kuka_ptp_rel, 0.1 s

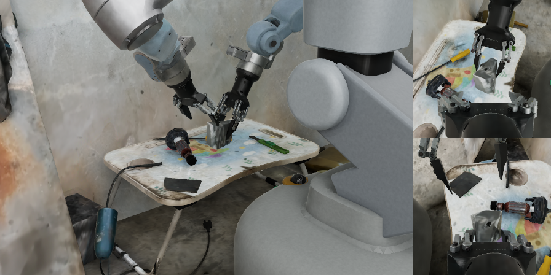R joints 10 61 -87 87 53 -23 -11, 390 29 88, 4 47 -88, 100 -9 0, 54. L joints 34 -36 26 -100 -19 27 37, 377 102 143, 14 -57 -81, -97 -24 0, 92. Camera -593 865 581, 73 -58 -37, -62 -78 0

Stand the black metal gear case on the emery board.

R: PTP_REL {A1 0.02, A2 0.02, A3 -0.03, A4 -0.01, A5 -0.01, A6 0.01, A7 -0.05}
R: GRIP(13.7)
L: PTP_REL {A1 -0.09, A2 -1.60, A3 0.55, A4 1.41, A5 0.85, A6 -0.15, A7 -0.34}
L: GRIP(90.9)
